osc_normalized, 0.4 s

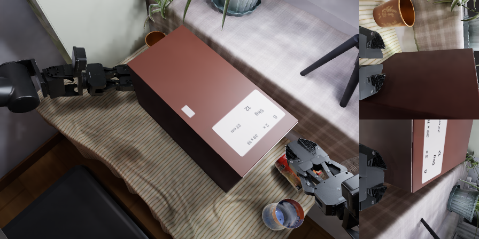R 523 -248 171, 42 81 -41, 90 -36 23, 0. L 444 226 69, 83 -46 -31, -49 -87 -3, 10. Camera 189 -185 768, 30 28 -91, 68 -73 0

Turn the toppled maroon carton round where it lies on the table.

[0.000, 0.000, 0.000, 0.000, 0.000, 0.000, 1.00, -0.040, -0.025, 0.018, -0.011, -0.066, -0.101, 1.00]
